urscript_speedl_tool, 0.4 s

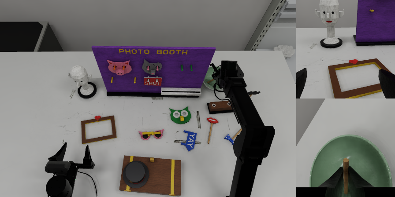R 342 843 598, 17 71 68, 56 50 -66, 6. L -298 809 237, 5 11 99, 100 -2 -5, 88. Camera 908, -1 87 49, 100 1 0

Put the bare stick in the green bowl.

speedl(in_tool([-0.001, 0.003, 0.002, 0.00, 0.00, 0.00]), a=5) # right
rq_move(255) # right
speedl(in_tool([0.000, 0.000, 0.000, 0.00, 0.00, 0.00]), a=5) # left
rq_move(0) # left
